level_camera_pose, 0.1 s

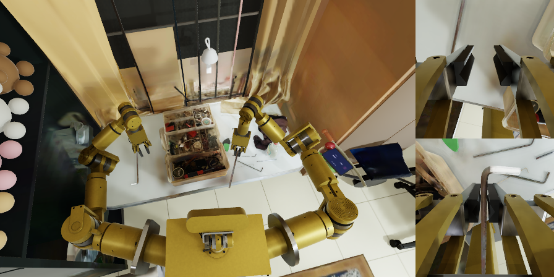R 165 1180 567, 1 100 0, 97 -1 -26, 9. L -352 1187 575, -1 100 -7, 86 4 50, 26. Camera 1322, 0 87 49, 100 0 0
R541795392501600500597499474009 L412797394499600493586504550026

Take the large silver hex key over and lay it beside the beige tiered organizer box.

R535792387501600499587499451000 L425786390501600494578503563027
